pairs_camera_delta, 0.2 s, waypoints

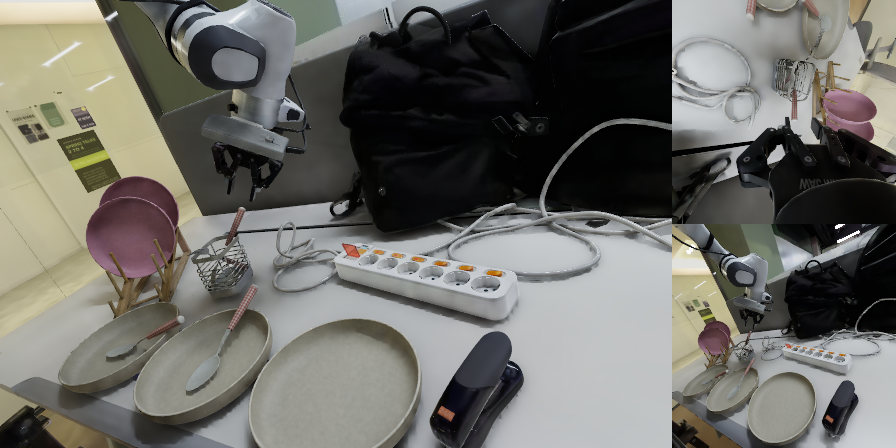R -197 -67 739, -29 77 57, -95 -30 -8, 43. Camera 356, -29 -88 -38

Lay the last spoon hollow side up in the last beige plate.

position x=-2 y=+8 z=+7 rotation rx=-0.6 ry=+0.2 rz=+0.9
